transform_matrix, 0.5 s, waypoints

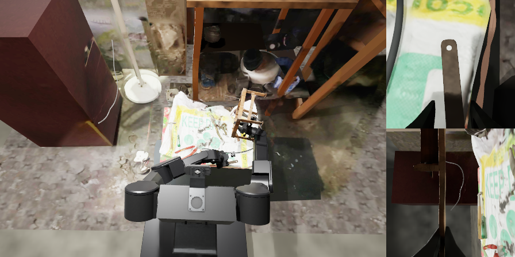R 554 -241 163, 51 86 -1, -1 0 -100, 3. L 343 -196 22, 10 -60 -79, -99 -16 0, 33. Camera -136 12 1262, 51 1 -86, 3 -100 0
right matrix: 0.858 -0.015 0.514 0.554 -0.514 -0.003 0.858 -0.241 -0.011 -1.000 -0.010 0.163; gripper: 0.003
left matrix: 0.130 -0.987 0.098 0.343 -0.783 -0.163 -0.600 -0.196 0.608 0.002 -0.794 0.022; gripper: 0.033

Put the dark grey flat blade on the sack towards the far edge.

right matrix: 0.858 -0.016 0.514 0.554 -0.514 -0.004 0.858 -0.241 -0.012 -1.000 -0.012 0.163; gripper: 0.000
left matrix: 0.137 -0.985 0.103 0.348 -0.773 -0.172 -0.611 -0.196 0.620 0.004 -0.785 0.017; gripper: 0.034
